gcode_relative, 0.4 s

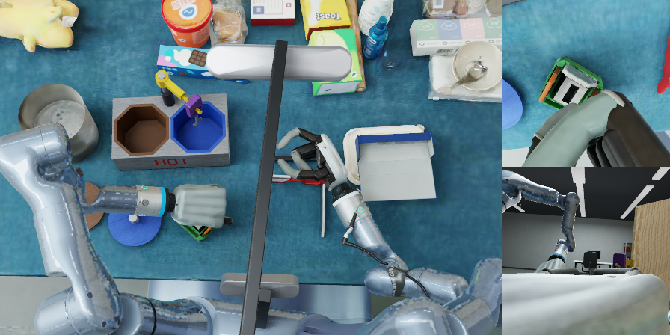R 353 -22 194, -10 94 34, 99 8 8, 20, tips -13 103 113, -28 124 134, -31 81 85, -49 78 81, -63 79 64. L 247 117 62, -11 -2 -99, -7 -100 3, 20, tips 15 100 115, 35 121 134, 29 80 71, 47 78 67, 63 84 55. Camera -44 -4 1356, 30 3 -95, 10 -99 0

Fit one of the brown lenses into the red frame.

T1 G91 G1 X0.0 Y0.0 Z0.0 A0.0 B0.0 C0.0 S26.4
T1 M100 (thumb) -0.3 -0.4 0.9
T2 G91 G1 X-12.1 Y-1.1 Z-0.1 A1.9 B-5.2 C-25.5 S26.4
